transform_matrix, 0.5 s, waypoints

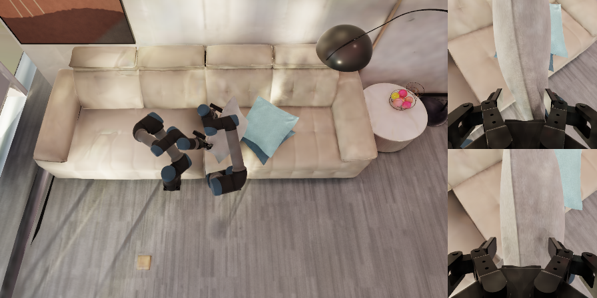R 236 -144 1001, 24 -31 -92, -59 -80 12, 69. L 94 -68 951, 41 -50 -77, -60 -78 19, 54. Camera -914 -184 2895, 44 0 -90, 0 -100 0
right matrix: 0.770 -0.591 0.242 0.236 -0.514 -0.798 -0.313 -0.144 0.378 0.117 -0.918 1.001; gripper: 0.069
left matrix: 0.688 -0.601 0.407 0.094 -0.384 -0.777 -0.499 -0.068 0.616 0.187 -0.765 0.951; gripper: 0.054

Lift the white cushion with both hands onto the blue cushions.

right matrix: 0.564 -0.821 -0.094 0.337 -0.690 -0.405 -0.600 -0.295 0.454 0.403 -0.794 1.050; gripper: 0.033
left matrix: 0.600 -0.800 0.007 0.230 -0.473 -0.362 -0.803 -0.181 0.645 0.478 -0.596 0.993; gripper: 0.016
